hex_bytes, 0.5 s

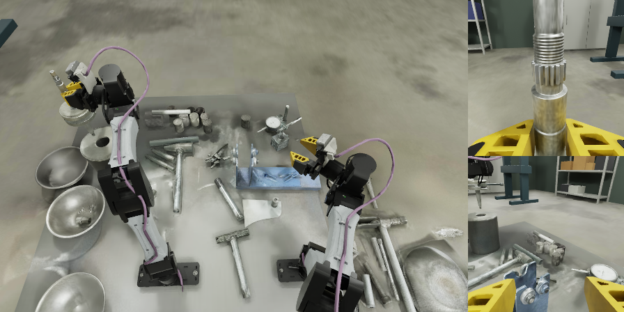R 187 628 458, -76 -2 65, 65 -8 76, 50. L -501 533 597, -100 -4 5, 5 -1 100, 20. Camera 958, -1 82 57, 100 1 0

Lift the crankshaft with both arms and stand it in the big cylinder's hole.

8088028028077F280F7727F6802800800800800FFF
